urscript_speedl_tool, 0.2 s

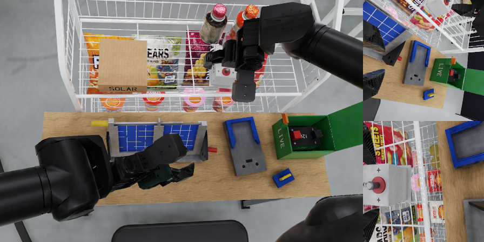R 242 807 441, 1 98 22, -100 0 4, 79. L 128 776 169, 68 67 30, 41 -1 -91, 32. Camera 854, 13 94 32, 99 -14 0

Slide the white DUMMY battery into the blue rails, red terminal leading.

speedl(in_tool([0.000, 0.002, 0.000, 0.01, 0.00, -0.01]), a=5) # right
rq_move(141) # right
speedl(in_tool([0.000, 0.000, 0.000, 0.00, 0.00, 0.00]), a=5) # left
rq_move(163) # left
